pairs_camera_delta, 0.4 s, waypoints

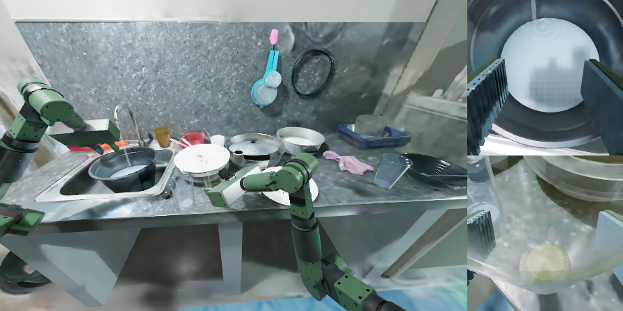R -58 105 536, -59 20 78, 69 -38 62, 66. L -482 -22 612, -12 44 89, 97 -13 20, 48. Base. Head 0 31. Camera 445, -1 -85 -52

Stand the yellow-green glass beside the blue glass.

R: position x=+0 y=+6 z=+4 rotation rx=+0.1 ry=+0.0 rz=+0.0 grip=-36 | L: grip=-1 | base forward=+0 left=+0 turn_left=+0.0 | head pan=+0.0 tilt=-0.2
